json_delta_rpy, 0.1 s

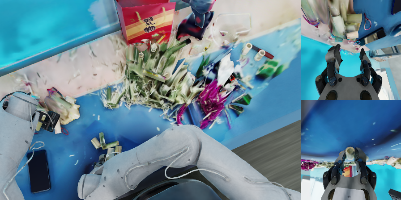R 317 119 17, 30 -15 -94, 47 88 0, 27. L 592 338 121, 29 28 -91, -71 70 -1, 55. Camera 226 -12 1148, 22 -10 -97, -40 -91 0

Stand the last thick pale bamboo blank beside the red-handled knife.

{"right": {"position": {"x": 0.2, "y": -1.0, "z": -0.1}, "grip": 0.00}}
